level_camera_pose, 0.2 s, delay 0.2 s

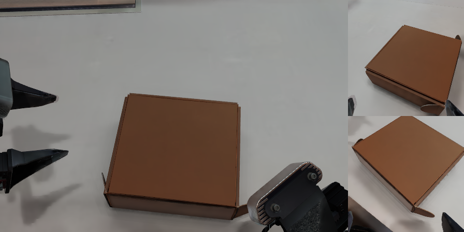R 97 439 128, -49 60 64, 79 0 61, 85. L -165 432 254, 87 40 30, 32 -1 -95, 84. Camera 600, 0 85 53, 100 0 0
R524610282451560564579500561085 L459608313587540530532499405084

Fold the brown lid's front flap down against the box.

R527610281453561564580499560088 L457608312584544530535498406088
